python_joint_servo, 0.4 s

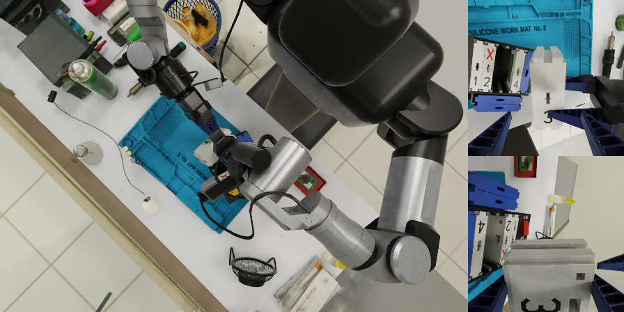R joints 116 -127 -96 -119 -179 35 54, 298 -90 218, 4 91 -41, -11 41 91, 80. L joints -97 51 -57 -111 100 77 5, 318 -46 289, 11 -41 -91, -4 -91 40, 77. Camera 352 21 1051, -6 -5 -100, -69 72 0
right.servo_j([2.028, -2.210, -1.677, -2.084, -3.119, 0.605, 0.941])
right.gripper.move(0.080)
left.servo_j([-1.698, 0.894, -0.994, -1.942, 1.741, 1.346, 0.080])
left.gripper.move(0.077)

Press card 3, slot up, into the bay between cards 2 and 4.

right.servo_j([2.028, -2.212, -1.679, -2.081, -3.121, 0.607, 0.941])
right.gripper.move(0.066)
left.servo_j([-1.684, 0.865, -1.022, -1.934, 1.702, 1.320, 0.073])
left.gripper.move(0.070)
